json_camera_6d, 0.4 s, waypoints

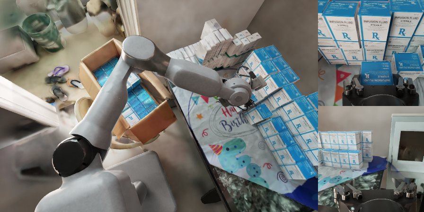R 369 534 512, 77 -43 47, 60 74 -31, 88. L 434 -38 782, 59 4 81, 41 85 -33, 68. Camera 843, 0 -36 -93
{"right": {"position": [0.369, 0.534, 0.512], "rotation": [0.216, -0.516, -0.829, 0.596, 0.742, -0.307], "gripper": 0.088}, "left": {"position": [0.434, -0.038, 0.782], "rotation": [0.699, -0.524, -0.487, 0.406, 0.851, -0.333], "gripper": 0.068}}

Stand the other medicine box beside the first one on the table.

{"right": {"position": [0.369, 0.534, 0.512], "rotation": [0.216, -0.516, -0.829, 0.596, 0.742, -0.307], "gripper": 0.088}, "left": {"position": [0.464, -0.048, 0.794], "rotation": [0.697, -0.523, -0.490, 0.411, 0.852, -0.324], "gripper": 0.064}}
